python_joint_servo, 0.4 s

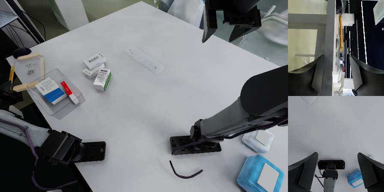R joints -11 85 110 -88 -4 -9, 271 -273 319, 46 -1 -89, -2 -100 0, 87. L joints 66 154 74 79 49 -90, 347 640 8, 96 29 -2, 1 2 100, 54. Camera -83 -2 552, 52 -6 -85, -7 -100 3
right.servo_j([-0.188, 1.491, 1.925, -1.538, -0.078, -0.153])
right.gripper.move(0.087)
left.servo_j([1.156, 2.694, 1.284, 1.385, 0.856, -1.571])
left.gripper.move(0.054)

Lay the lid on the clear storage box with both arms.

left.servo_j([1.157, 2.689, 1.277, 1.382, 0.856, -1.564])
left.gripper.move(0.055)
